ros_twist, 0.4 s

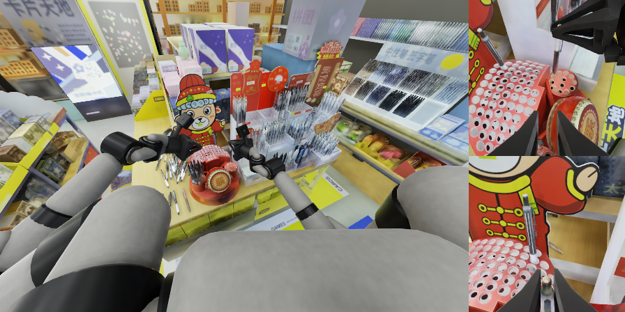R 582 60 245, 76 62 -20, 64 -77 0, 9. L 490 185 303, 57 -60 -56, -73 -68 0, 14. Base. Camera 64 63 676, 71 -3 -71, -2 -100 2

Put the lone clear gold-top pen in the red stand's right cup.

right_twist: {linear: {x: 0.000, y: -0.001, z: -0.028}, angular: {x: 0.00, y: 0.00, z: 0.00}}
right_gripper: {position: 0.000}
left_twist: {linear: {x: 0.000, y: 0.000, z: 0.000}, angular: {x: 0.00, y: 0.00, z: 0.00}}
left_gripper: {position: 0.015}
cmd_vel: {linear: {x: 0.000, y: 0.000}, angular: {z: 0.000}}
